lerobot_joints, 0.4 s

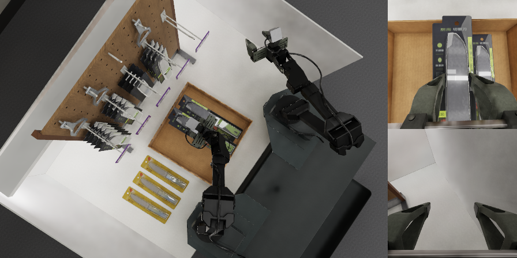R joints -29 -37 60 3 10 3, 288 -433 272, 75 -35 -56, -48 -87 -9, 68. L joints -60 19 27 -133 -39 80, 287 -10 107, 51 2 -86, 6 -100 1, 38. Camera 251 54 1436, 3 -4 -100, -82 -57 0
{"right_j1.pos": -29.4, "right_j2.pos": -37.3, "right_j3.pos": 60.2, "right_j4.pos": 2.5, "right_j5.pos": 9.7, "right_j6.pos": 2.8, "right_grip.pos": 100, "left_j1.pos": -59.9, "left_j2.pos": 19.0, "left_j3.pos": 26.8, "left_j4.pos": -133.0, "left_j5.pos": -38.8, "left_j6.pos": 80.1, "left_grip.pos": 56}

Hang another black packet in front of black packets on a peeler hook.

{"right_j1.pos": -29.4, "right_j2.pos": -37.3, "right_j3.pos": 60.2, "right_j4.pos": 2.5, "right_j5.pos": 9.8, "right_j6.pos": 2.8, "right_grip.pos": 100, "left_j1.pos": -61.1, "left_j2.pos": 12.9, "left_j3.pos": 29.4, "left_j4.pos": -120.2, "left_j5.pos": -46.3, "left_j6.pos": 72.3, "left_grip.pos": 0}
